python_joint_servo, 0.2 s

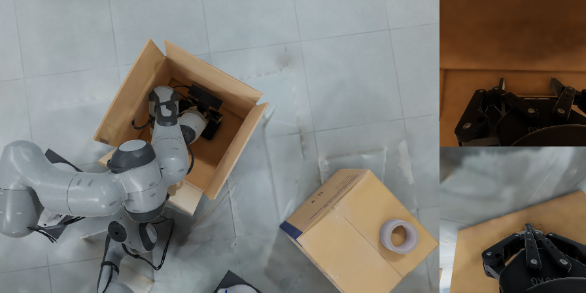R joints -37 -83 134 -119 68 165 71, 209 122 69, 61 5 -79, 18 96 20, 0. L joints -59 68 29 -119 8 200 116, 525 123 22, 47 4 -88, 8 -100 0, 88. Camera 317 3 1751, 6 -1 -100, 56 -83 4
right.servo_j([-0.649, -1.450, 2.343, -2.069, 1.194, 2.876, 1.231])
right.gripper.move(0.000)
left.servo_j([-1.035, 1.183, 0.497, -2.072, 0.148, 3.499, 2.030])
left.gripper.move(0.088)

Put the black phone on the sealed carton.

left.servo_j([-1.034, 1.192, 0.496, -2.065, 0.145, 3.502, 2.030])
